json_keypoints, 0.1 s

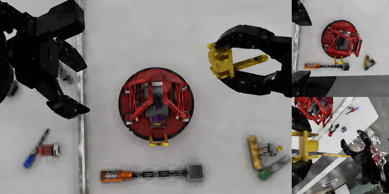R 459 -144 314, 36 83 -43, 63 12 77, 58. L 449 109 212, -22 -49 -84, -96 -5 28, 91. Camera 203 11 1071, 25 -2 -97, -8 -100 0
{"right": {"points": [415.8, -243.3, 365.1, 434.8, -148.6, 284.0, 483.5, -139.1, 343.8]}, "left": {"points": [476.2, 167.6, 313.8, 396.1, 106.7, 228.0, 502.5, 111.9, 196.8]}}

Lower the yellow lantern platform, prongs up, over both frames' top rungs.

{"right": {"points": [423.3, -205.3, 394.6, 448.8, -118.7, 313.4, 467.1, -105.1, 341.9]}, "left": {"points": [475.9, 167.6, 313.8, 395.9, 106.6, 227.9, 502.5, 111.9, 196.9]}}
